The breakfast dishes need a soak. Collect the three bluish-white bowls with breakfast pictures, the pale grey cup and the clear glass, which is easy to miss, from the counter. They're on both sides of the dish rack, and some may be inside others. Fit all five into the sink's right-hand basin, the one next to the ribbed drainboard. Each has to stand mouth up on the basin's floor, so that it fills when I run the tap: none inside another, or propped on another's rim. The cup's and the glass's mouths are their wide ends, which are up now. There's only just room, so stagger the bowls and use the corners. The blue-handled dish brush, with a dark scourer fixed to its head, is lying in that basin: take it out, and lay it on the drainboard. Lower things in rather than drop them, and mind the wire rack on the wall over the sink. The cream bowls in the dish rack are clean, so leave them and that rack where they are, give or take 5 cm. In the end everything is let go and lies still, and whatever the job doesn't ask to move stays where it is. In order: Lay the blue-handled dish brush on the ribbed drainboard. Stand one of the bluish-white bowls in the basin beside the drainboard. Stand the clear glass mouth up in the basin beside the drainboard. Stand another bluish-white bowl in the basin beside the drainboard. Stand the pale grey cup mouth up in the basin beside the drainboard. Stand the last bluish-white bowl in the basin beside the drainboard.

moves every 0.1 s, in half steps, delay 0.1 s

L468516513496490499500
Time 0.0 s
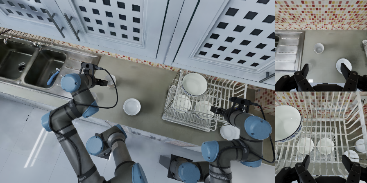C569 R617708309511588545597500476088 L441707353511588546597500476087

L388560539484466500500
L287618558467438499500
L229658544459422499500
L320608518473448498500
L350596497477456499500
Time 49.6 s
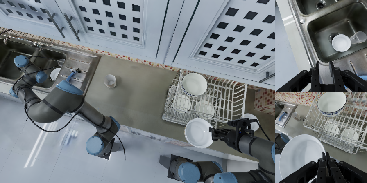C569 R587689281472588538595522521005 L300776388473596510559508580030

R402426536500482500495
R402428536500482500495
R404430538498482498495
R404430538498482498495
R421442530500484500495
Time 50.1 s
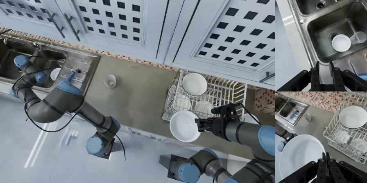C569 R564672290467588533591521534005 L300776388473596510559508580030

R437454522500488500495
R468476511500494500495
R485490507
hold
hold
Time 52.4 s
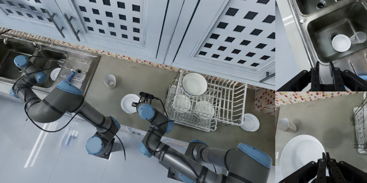C569 R503760325497592538594516470005 L300776388473596510559508580030

R485652471511532502495
R495628470511526502495
R504606470511522502495
R507582476507518503495
R508560482507514503495
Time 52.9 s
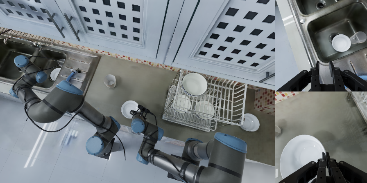C569 R502789319504589545585520452005 L300776388473596510559508580030

R506534488504508501495
R501514494
hold
hold
hold
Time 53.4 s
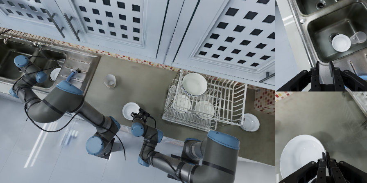C569 R503793317505588546584522450005 L300776388473596510559508580030

hold
R500512500
R500524500
R500534498
R500522498
R500520500
R500520500
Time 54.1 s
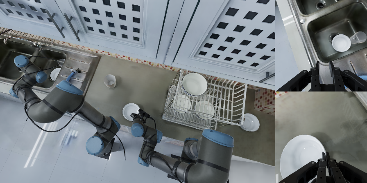C569 R502798317505588547584522450005 L300776388473596510559508580030

R502520500
R502514500
R502508500
R500510500
R500506500498500500527
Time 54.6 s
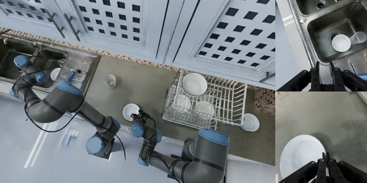C569 R502801317505588547584522450005 L300776388473596510559508580030

R500504500498502500527
R502502500500500500527
R500500502500500500515
R503478495
R506454488
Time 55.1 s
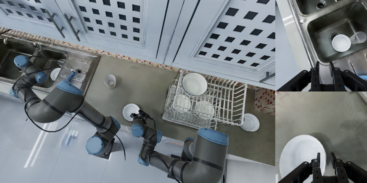C569 R503801317505589546584521449032 L300776388473596510559508580030

R507438484
R503440485
R502464491
R500484498
hold
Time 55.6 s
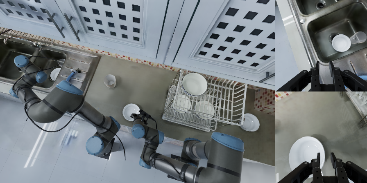C569 R504791314505589546583521449032 L300776388473596510559508580030

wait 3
R505492493500492500500
R509484486500482500500
R517474474500468500500
R518472469500460500500
R521468465500456500500
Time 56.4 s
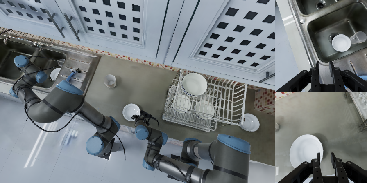C569 R506787311497589546591521464032 L300776388473596510559508580030

R521468465500456500500
R521466465498458500500
R521468467498456500500
R523468466498458500500
R523470466500456500500
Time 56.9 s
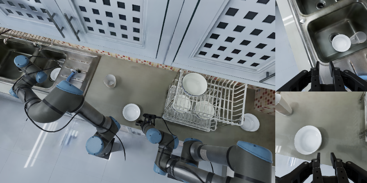C569 R511780303482589542598521498032 L300776388473596510559508580030

R523468466500458498500
R523468466500456498500
R523468466500458498500
R523470464498456500500
R525470464498458500500
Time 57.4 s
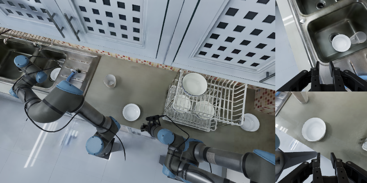C569 R516772295469589533593521531032 L300776388473596510559508580030

R525468466498456500500
R525466466500458500500
R525464466500456500500
R531460464500458500500
R537454463500458500500
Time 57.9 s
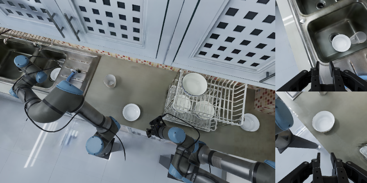C569 R522764287460590519577521561032 L300776388473596510559508580030

R553442462502460502500
R567432460502462502500
R584426471505478503500
R592424480505494505500
R601424492508510507500
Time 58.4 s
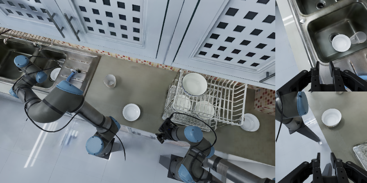C569 R538750280455589512561520577032 L300776388473596510559508580030

R603424495507518505500
R604426499507522505500
R602428498507524505500
R602428500508522507500
R602428498508522507500
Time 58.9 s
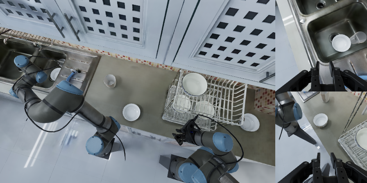C569 R561733279455586524572519567032 L300776388473596510559508580030

R604426499508522507500
R604428497507524505500
R604428499507524505500
R602428498508524507500
R602428500508522507500
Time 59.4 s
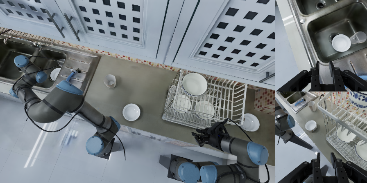C569 R585716279457582538582518554032 L300776388473596510559508580030

R604428497508522507500
R604428499507522505500
R604428499507524505500
R602428500505524505500
R604428497506522507500
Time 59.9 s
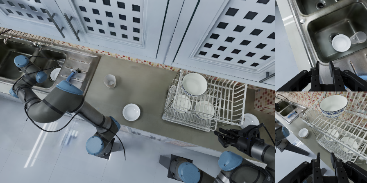C569 R609699279462578550590519539032 L300776388473596510559508580030

R602428498508522507500
R602430498508522507500
R584442500507520505500
R567454499505514503500
R533476499502508502500
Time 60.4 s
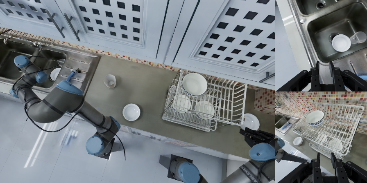C569 R630685278467573560594521526032 L300776388473596510559508580030

R514488499
hold
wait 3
L512500506
L542500523498506498500
L588498546498516498500
